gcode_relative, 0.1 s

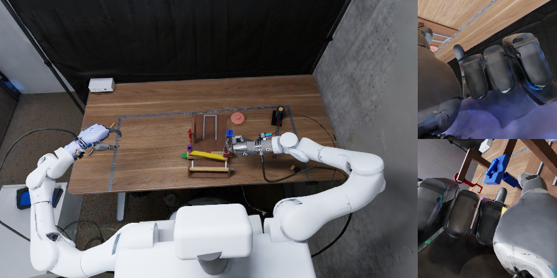R 493 -121 211, 87 45 -20, 47 -88 2, 26, tips -60 -148 236, -57 -180 235, -27 -148 136, -6 -149 133, 15 -156 127. L 464 399 273, 19 -37 -91, 96 -14 25, 34, tips -55 151 229, -55 193 230, -23 156 128, -5 159 123, 14 165 116. Camera -113 17 1304, 48 -2 -87, -4 -100 0

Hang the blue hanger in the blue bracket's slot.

T1 G91 G1 X2.5 Y1.0 Z-0.6 A0.0 B0.0 C0.0 S27.7
T2 G91 G1 X0.0 Y0.0 Z0.0 A0.0 B0.0 C0.0 S36.2
